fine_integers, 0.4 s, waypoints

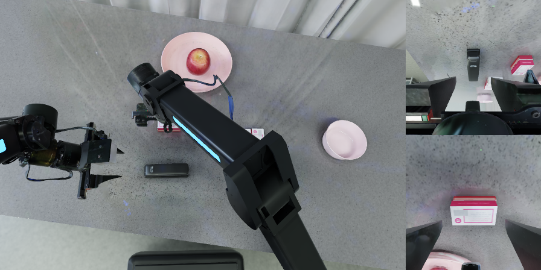R 422 64 58, 20 0 -98, -2 100 0, 83. L 285 178 102, 2 -70 -72, 100 3 0, 56. Camera 150 7 715, 33 -6 -94, 0 -100 6
42196,6387,5835,-299,29356,29,8320,28493,17785,10235,17442,17883,-7051,5615

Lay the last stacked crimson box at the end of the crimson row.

42511,6443,4195,-273,29319,-53,8432,28512,17791,10231,17433,17878,-7044,5626
